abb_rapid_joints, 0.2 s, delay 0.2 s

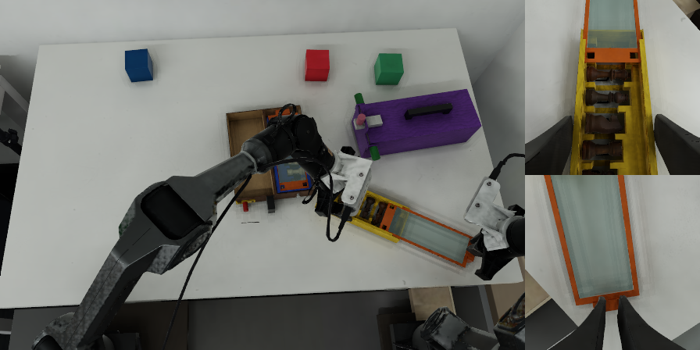R joints -44 82 -33 15 49 -107, 162 -398 48, 11 11 -99, 79 -61 1, 9. L joints -48 141 -114 -45 61 90, 267 -182 37, -29 -56 -77, -89 46 -1, 69. Camera 0 -1 853, 37 -1 -93, -3 -100 0
T_ROB_R: MoveAbsJ [-43.7,82.0,-33.2,15.2,48.7,-107.1], vmax, fine, tool0;
T_ROB_R: g_MoveTo 9.1;
T_ROB_L: MoveAbsJ [-47.7,140.8,-113.9,-45.0,61.0,89.9], vmax, fine, tool0;
T_ROB_L: g_MoveTo 68.6;

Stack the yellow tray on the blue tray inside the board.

T_ROB_R: MoveAbsJ [-55.3,88.5,-33.9,17.1,45.7,-117.4], vmax, fine, tool0;
T_ROB_R: g_MoveTo 0.0;
T_ROB_L: g_MoveTo 28.0;
